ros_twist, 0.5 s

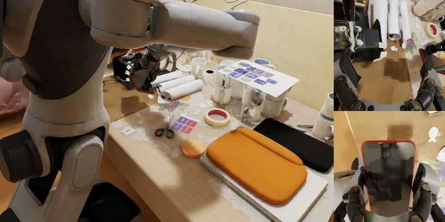R 299 60 159, -10 59 -80, 82 -41 -40, 84. L 346 259 234, 69 -50 -52, -28 -85 45, 106. Camera -315 -660 617, 61 56 -56, 68 -73 1

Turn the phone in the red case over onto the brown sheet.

right_twist: {linear: {x: 0.042, y: -0.016, z: 0.038}, angular: {x: 0.44, y: 0.41, z: -0.31}}
right_gripper: {position: 0.060}
left_twist: {linear: {x: -0.018, y: -0.100, z: -0.001}, angular: {x: -0.54, y: 0.20, z: -0.05}}
left_gripper: {position: 0.106}
